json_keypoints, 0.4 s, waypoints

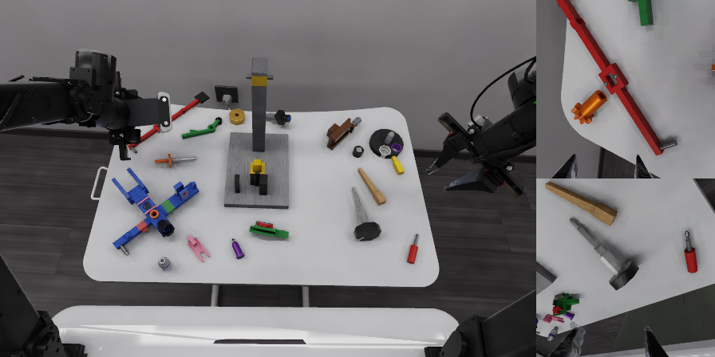R 296 -317 176, -5 39 -92, -67 -69 -26, 38. L 469 271 92, 51 -6 -86, -86 -10 -50, 36. Camera 0 -1 700, 48 -2 -88, 1 -100 3
{"right": {"points": [301.8, -364.6, 286.6, 315.8, -297.4, 184.0, 276.9, -337.3, 168.8]}, "left": {"points": [408.0, 278.4, 194.9, 444.4, 268.5, 77.6, 493.0, 274.1, 105.7]}}

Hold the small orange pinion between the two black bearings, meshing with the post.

{"right": {"points": [305.3, -362.3, 294.6, 325.6, -289.2, 197.1, 287.0, -328.7, 177.1]}, "left": {"points": [445.6, 260.3, 181.1, 469.1, 274.0, 61.4, 515.9, 264.5, 80.6]}}
